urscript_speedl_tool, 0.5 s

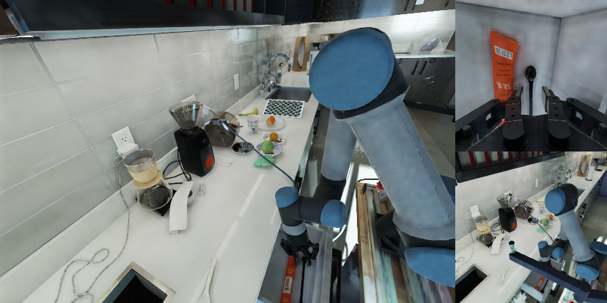R 219 727 347, 23 94 -25, 88 -31 -37, 28. Camera 591, -5 54 84, 100 8 0

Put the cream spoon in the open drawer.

speedl(in_tool([-0.072, 0.066, -0.136, 0.08, 0.10, -0.07]), a=5)
rq_move(173)
